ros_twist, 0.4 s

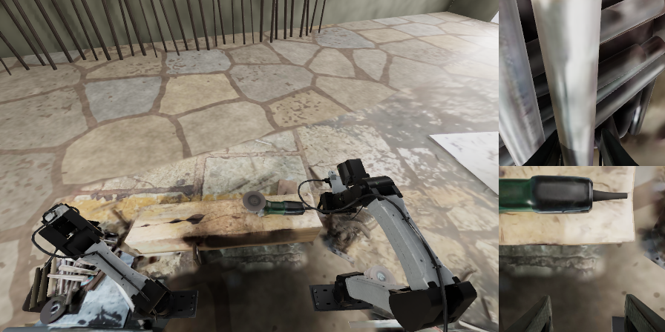R 241 -258 361, 29 16 -94, 3 -99 -16, 47. L 273 708 57, -1 -5 -100, 98 -19 0, 26. Camera -102 43 1002, 65 -4 -76, -4 -100 2

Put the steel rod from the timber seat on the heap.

right_twist: {linear: {x: 0.000, y: 0.000, z: 0.000}, angular: {x: 0.00, y: 0.00, z: 0.00}}
right_gripper: {position: 0.048}
left_twist: {linear: {x: -0.001, y: 0.003, z: 0.074}, angular: {x: 0.00, y: 0.00, z: 0.00}}
left_gripper: {position: 0.026}
